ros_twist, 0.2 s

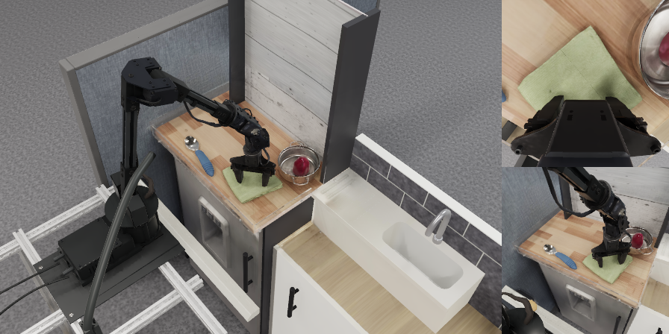R 270 -51 20, 3 -1 -100, 62 -78 2, 50. Camera -241 -662 929, 43 52 -74, 77 -64 0

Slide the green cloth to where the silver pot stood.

twist: {linear: {x: 0.003, y: 0.000, z: 0.000}, angular: {x: 0.00, y: 0.00, z: -0.01}}
gripper: {position: 0.050}
